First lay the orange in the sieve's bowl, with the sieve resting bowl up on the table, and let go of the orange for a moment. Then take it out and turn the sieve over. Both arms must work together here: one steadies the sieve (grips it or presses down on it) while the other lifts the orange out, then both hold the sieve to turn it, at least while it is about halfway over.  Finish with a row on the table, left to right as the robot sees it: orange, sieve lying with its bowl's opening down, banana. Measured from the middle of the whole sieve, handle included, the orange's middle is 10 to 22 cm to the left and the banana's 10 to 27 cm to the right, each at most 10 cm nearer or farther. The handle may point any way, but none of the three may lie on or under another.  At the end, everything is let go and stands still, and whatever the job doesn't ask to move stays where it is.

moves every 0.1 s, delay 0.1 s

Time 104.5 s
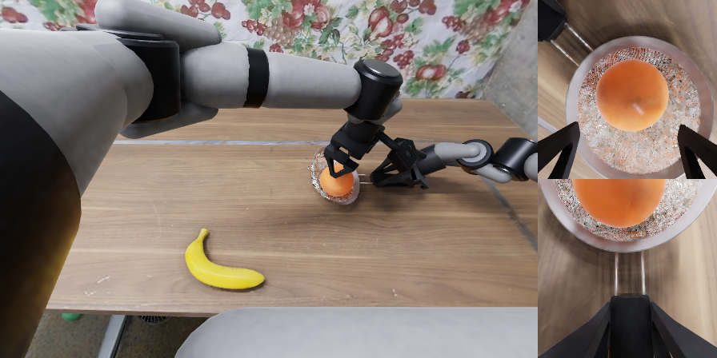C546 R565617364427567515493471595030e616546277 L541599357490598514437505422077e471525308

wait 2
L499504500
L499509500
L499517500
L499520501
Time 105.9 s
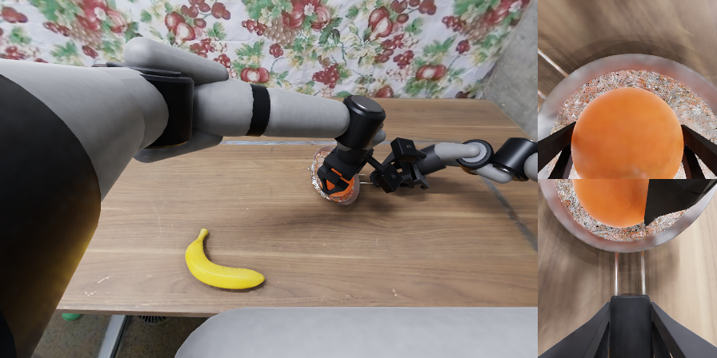C546 R565617364427567515493471595030e616546277 L540614358490598514437505423077e472534309

L500500500500500500493
L500501500500500500493
L500500500500500500486
L500500500500500501486
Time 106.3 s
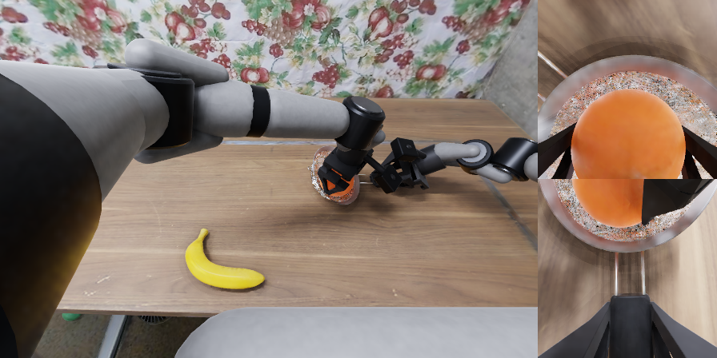C546 R565617364427567515493471595030e616546277 L540614358490598514437505423071e472534309

L500500500500500501486
L500500500500500500493
L499500500500500500493
L499499500500500500493
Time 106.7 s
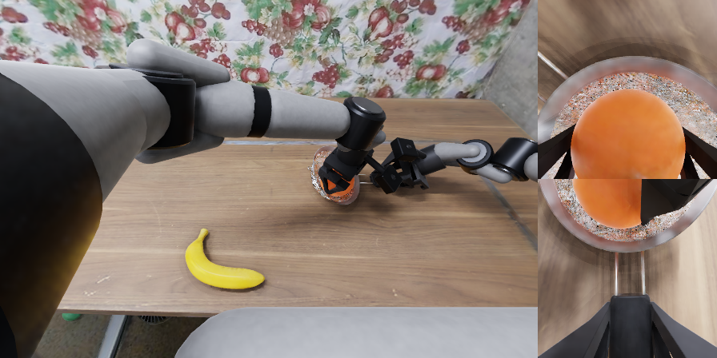C546 R565617364427567515493471595030e616546277 L540614358490598515437505423070e472533309

L501489498
L502478497
L505458495
L505443495
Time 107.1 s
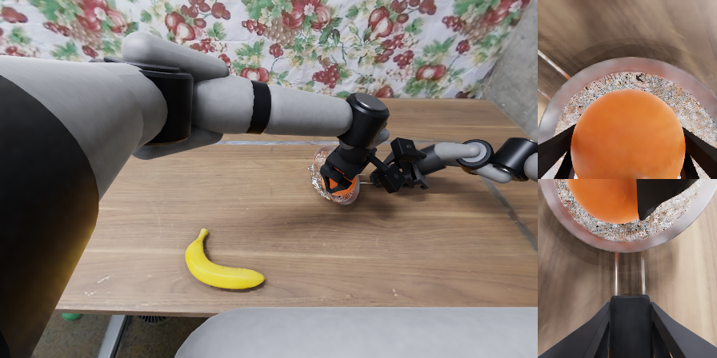C546 R565617364427567515493471595030e616546277 L541610357490598514435504424070e471531309

L502433495
L498433492
L474449490500494500490
L453465488500489499490
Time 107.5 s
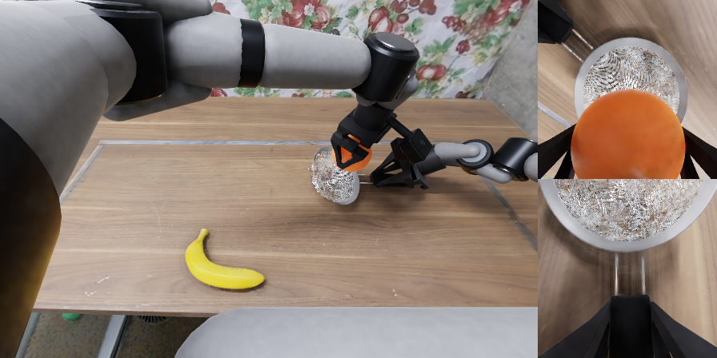C546 R565617364427567515493471595030e616546277 L542587353490598515436505424070e467519306

L436483488499486498490
L433490489499486498490e451479471
L434493490500487498490e454481467
L435492490500487499490
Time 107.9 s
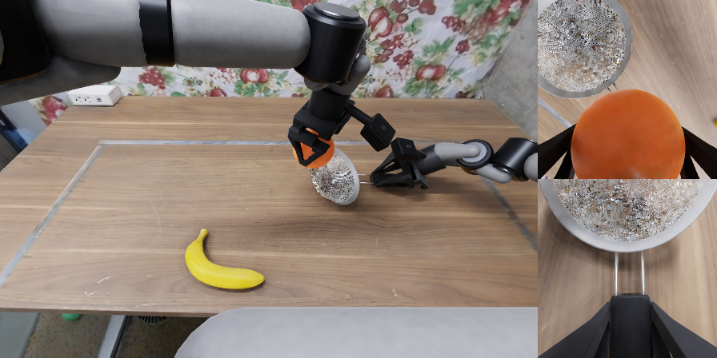C546 R565617364427567515493471595030e616546277 L519581347490599511449505414070e450511297

L435492489500487498490
L434494487500487498490
L434495488500487498490
L435496488500488498490
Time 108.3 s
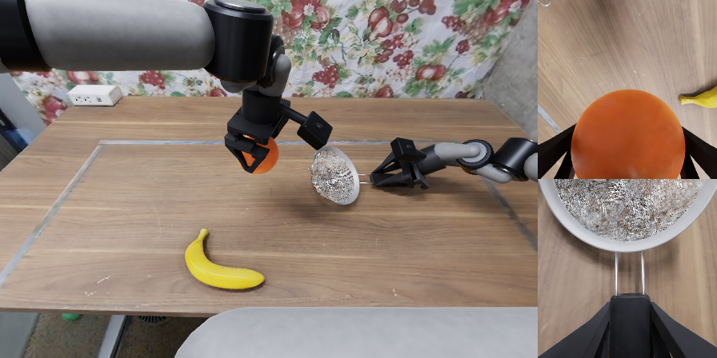C546 R565617364427567515493471595030e616546277 L493580341491599509464505407070e433506281

L435498487500488498490
L436499486500487498490
L437499486500487498490
L437500486500488498490
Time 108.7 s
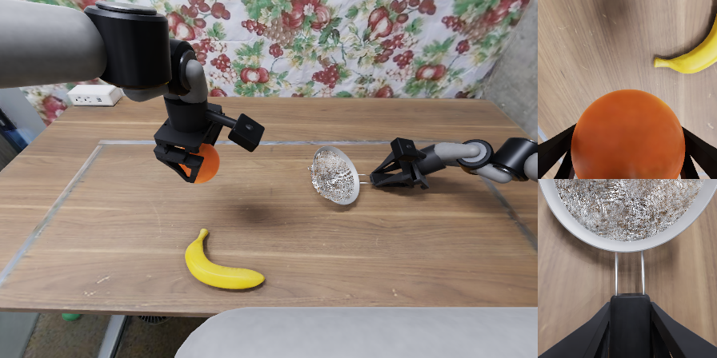C546 R565617364427567515493471595030e616546277 L467580336492599507479505402070e424504262

L437502486499488498490
L436504486499487498490
L436506486500487498490
L437508485500487497490
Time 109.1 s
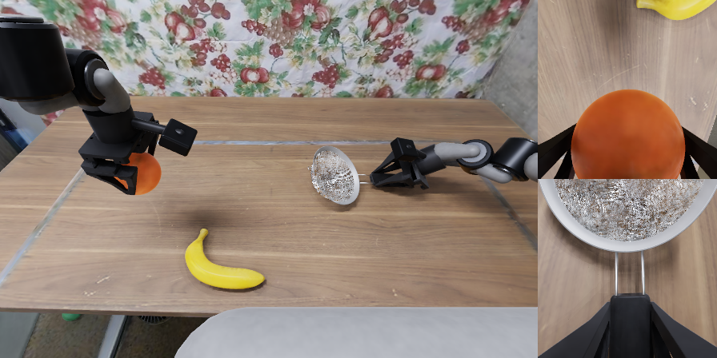C546 R565617364427567515493471595030e616546277 L443582330493600504494504400070e421503246

L437508485500487498490
L438509485499488498490
L440510485499488498490
L439510486499488498490
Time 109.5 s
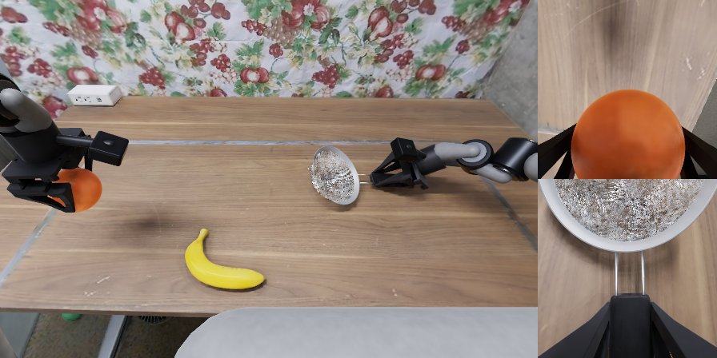C546 R565617364427567515493471595030e616546277 L414587323496600502513502401070e420503238

L440510487500488498490
L439509488501488498490
L443515489500488498490
L446522490500488498490
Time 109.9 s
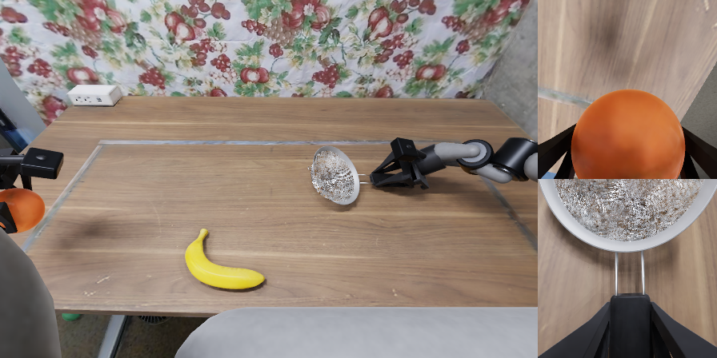C546 R565617364427567515493471595030e616546277 L392592318498600500527501404070e420504239

L468533495500494498490
L488539501
L502535504
L503529503
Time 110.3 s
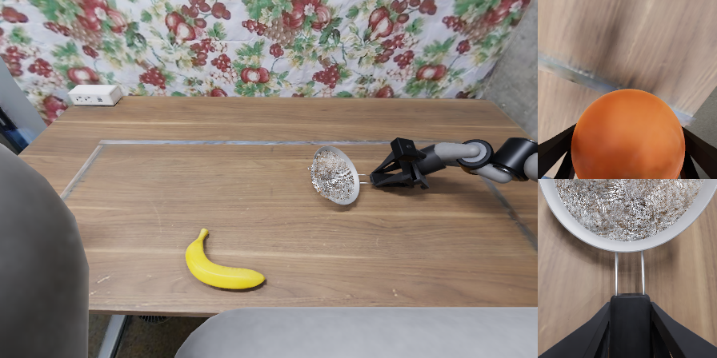C546 R565617364427567515493471595030e616546277 L380605315499600500534500406070e418508246

L502521502
L500516502
L501509502501499500521
L502503502501500500521
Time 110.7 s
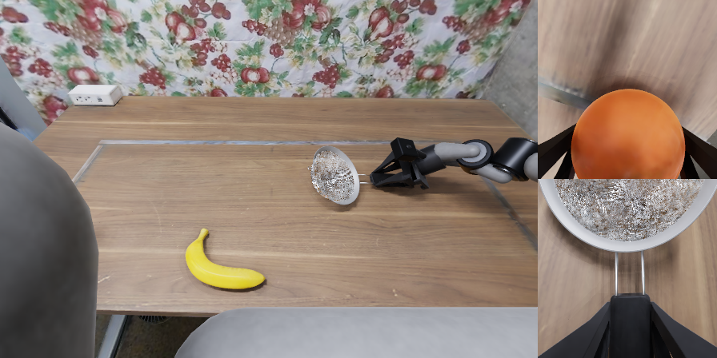C546 R565617364427567515493471595030e616546277 L380614315499600500534500406072e417512250

L501499502501499500515
L500498502
L499498502
L499498501
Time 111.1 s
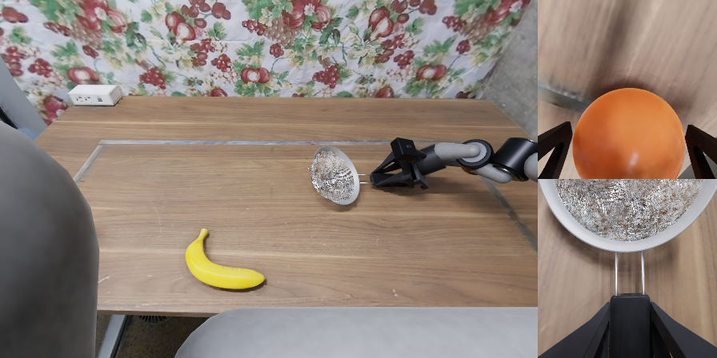C546 R565617364427567515493471595030e616546277 L380614315499600500534500406089e416512251

L500498502
L500498502
L499498501
L500498501
hold
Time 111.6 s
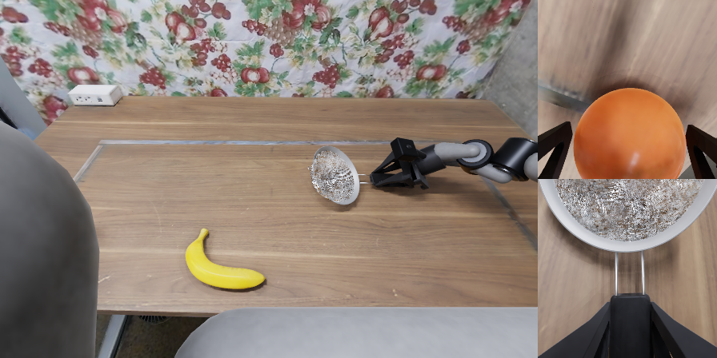C546 R565617364427567515493471595030e616546277 L380614315499600500535500406089e417512250

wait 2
R500489500499500500490 L500488500500500498500
R500479500 L501477500500500496500
R498463498498500501490 L501456501501500493500
R495449499498500501490 L501442502501499492500
R485445495494500503490 L514445502502498486500
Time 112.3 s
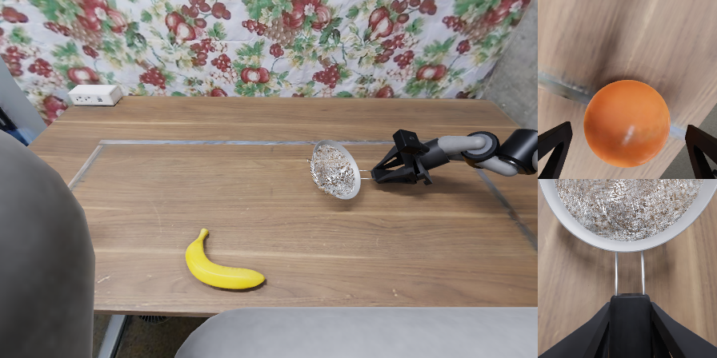C546 R563606362426567513494475597030e617540276 L381601315508600500536497407089e417509247

R475448490489500505490 L529454502502497480500
R463458484486500506490 L543470502501497475496
R458464482487500506490 L551480503501497473500
R454466481486500506490 L556484504502497472494
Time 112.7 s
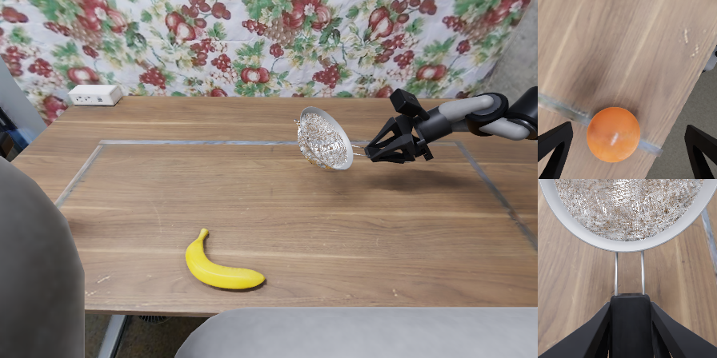C546 R552591358422563504496490599030e617532274 L395588317536593505539489409087e418505242

R454467481486500506490 L558487502502498471500
R452466481487499507490 L557488500501497471495
R449467480487499507490 L556488500500497471500
R450468481486500507490 L556488500500497471495
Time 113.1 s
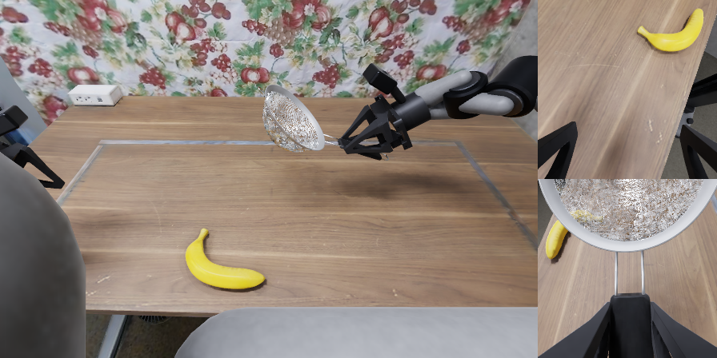C546 R532578349416554490497514599030e615528277 L422581320574566512537475410079e419506241

R450467482487500507490 L556488500501497472500
R451467481487500507490 L557487500502498471495
R450467480486500507490 L556487502502497471500
R451468481486499507490e487506520 L556488502501497471495
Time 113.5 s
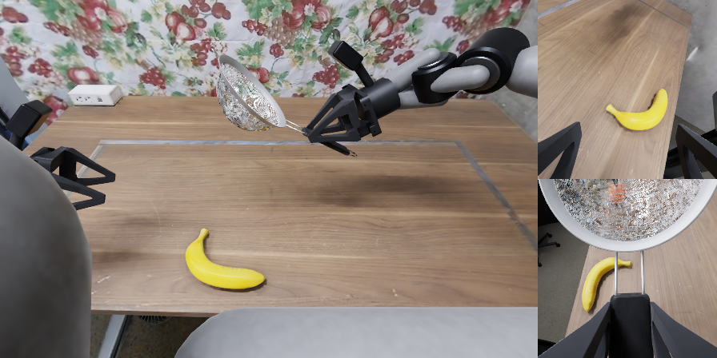C546 R515567342412544483497531595030e612527281 L442576322592535518530465411074e418507242

R452469481487499507490e486507521 L558488502501497471500
R458472483489500506490 L557488503502497471495
R464477484490500504490 L556488503502497472500
R472481489493499504490 L555488503501497472495
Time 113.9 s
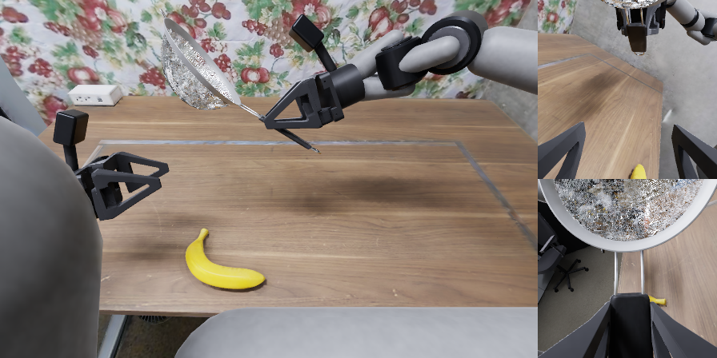C546 R498556335409533476494548588030e607529288 L465571323597494523518458411067e417512247

R479485491495499503490 L555488503501497472500
R487491495496500502490 L547491502501497476500
R491493497 L541493501501498479500e495535522
R494496498 L528495501501498485500e496529515
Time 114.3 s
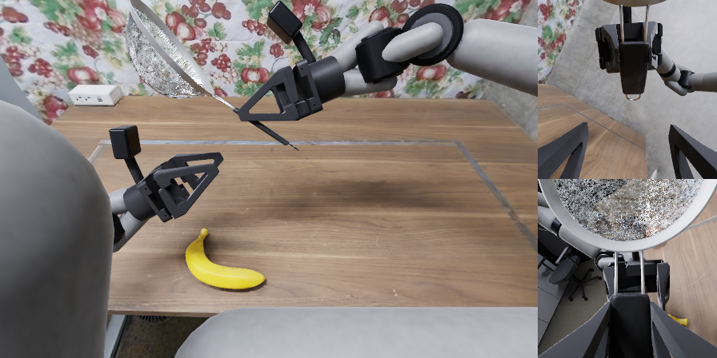C546 R491551332408527473491553584030e604530292 L485566325587459526506455411063e415522256

R497498499 L518498500500498490500
R499498499 L513499499500499494500
R499498500 L509498500500499495500
R499498499 L506498499500500496500
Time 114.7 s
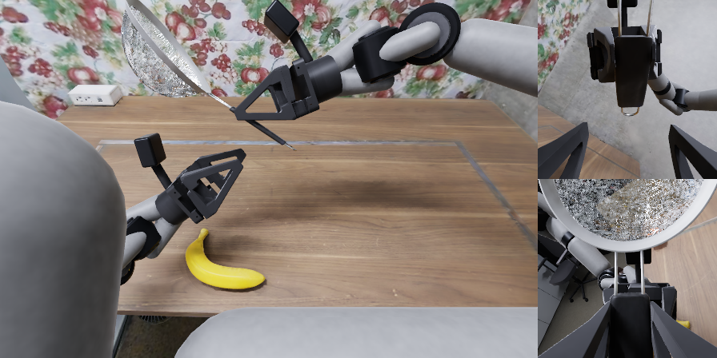C546 R490551332407527473491554584030e604530292 L492564326581448528502456410063e414531261

R499498499 L502499499
hold
hold
hold
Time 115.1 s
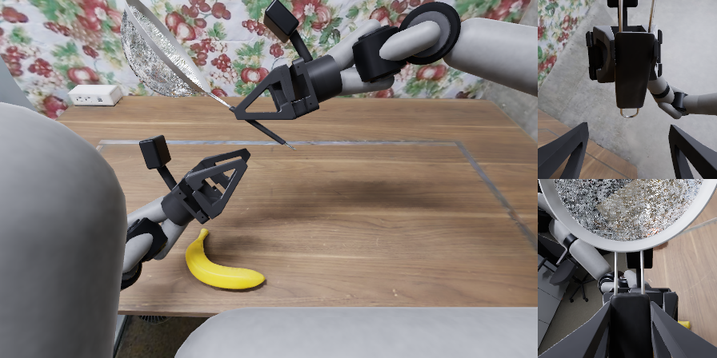C546 R490551332407527473491554584030e603530292 L494564326580446528501455411063e415532261

hold
hold
L509493502501499500494
L518487505501499501494
L526482506501500501495
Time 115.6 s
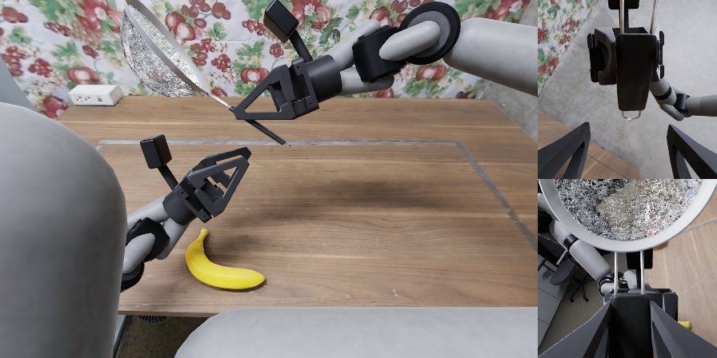C546 R490551332408527473491554584030e603530292 L495563327579446530503455411059e415532262

L527479507
L522483505
L517486503
L509493502501500500460
